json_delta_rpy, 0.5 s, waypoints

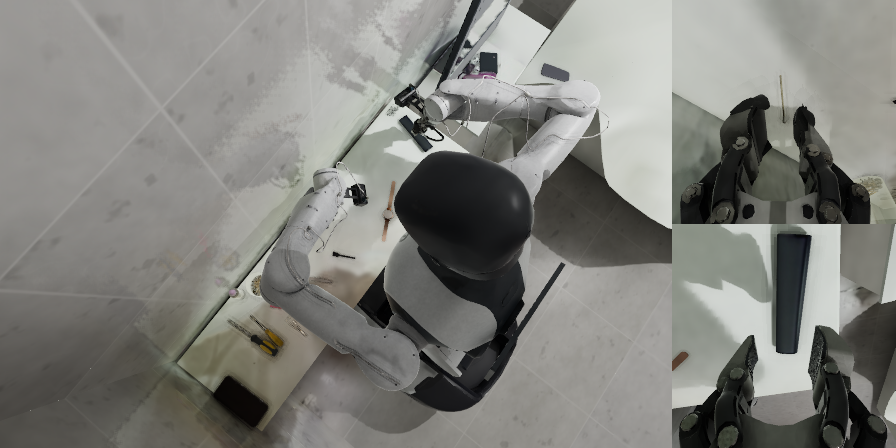R 307 -420 77, 17 -4 -99, -20 -98 0, 52. L 373 -11 39, -1 0 -100, -74 67 0, 22. Camera 144 247 1383, 13 -17 -98, -78 -62 0

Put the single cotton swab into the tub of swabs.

{"right": {"position": {"x": 3.1, "y": -4.6, "z": -14.4}, "rotation": {"roll": 0.0, "pitch": -0.3, "yaw": -1.3}, "grip": 0.44}, "left": {"position": {"x": 0.1, "y": 0.5, "z": -0.1}, "rotation": {"roll": 0.0, "pitch": -0.1, "yaw": 0.2}}}
